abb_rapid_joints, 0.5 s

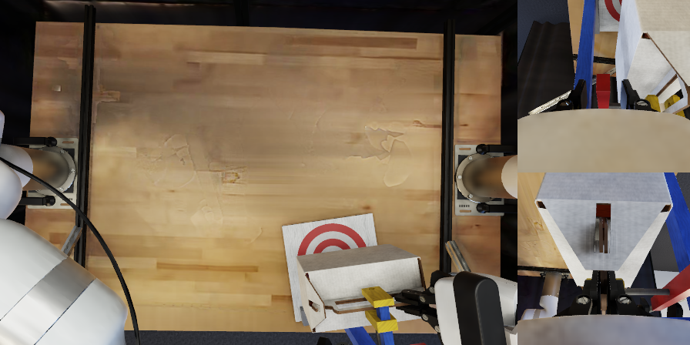R joints 2 -57 34 29 21 45 11, -207 -219 316, -9 61 -79, -99 -15 -1, 5. L joints -8 32 -35 107 52 59 -63, -308 -126 315, 9 -61 -79, 99 15 0, 39. Camera -20 20 860, 3 0 -100, 2 -100 0
T_ROB_R: MoveAbsJ [1.8,-57.3,34.0,29.1,20.9,44.9,11.0], vmax, fine, tool0;
T_ROB_R: g_MoveTo 5.3;
T_ROB_L: MoveAbsJ [-8.1,32.3,-35.3,107.4,52.0,58.6,-62.7], vmax, fine, tool0;
T_ROB_L: g_MoveTo 39.1;

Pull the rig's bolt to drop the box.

T_ROB_R: MoveAbsJ [1.7,-57.2,33.8,29.7,20.8,45.0,10.9], vmax, fine, tool0;
T_ROB_R: g_MoveTo 0.0;
T_ROB_L: MoveAbsJ [-7.7,31.9,-35.3,106.3,52.3,57.5,-62.9], vmax, fine, tool0;
T_ROB_L: g_MoveTo 16.1;
